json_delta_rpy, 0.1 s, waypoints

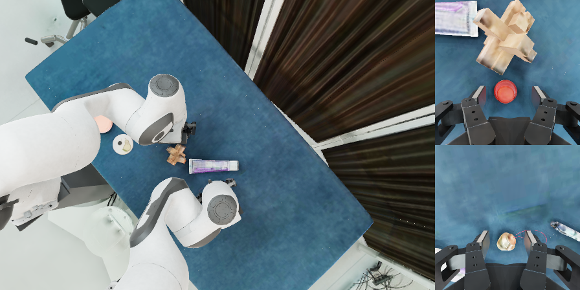R 459 -126 24, 2 12 -99, -98 20 1, 46. L 469 92 28, -18 -16 -97, -77 64 3, 59. Camera 495 -93 1048, 6 7 -100, 78 -62 0

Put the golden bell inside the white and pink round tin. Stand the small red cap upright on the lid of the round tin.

{"right": {"position": {"x": 0.7, "y": 4.7, "z": -1.5}, "rotation": {"roll": 1.0, "pitch": -0.5, "yaw": 0.0}, "grip": 0.03}, "left": {"position": {"x": 3.1, "y": -2.5, "z": -4.0}, "rotation": {"roll": -2.0, "pitch": -0.5, "yaw": 0.2}, "grip": 0.17}}
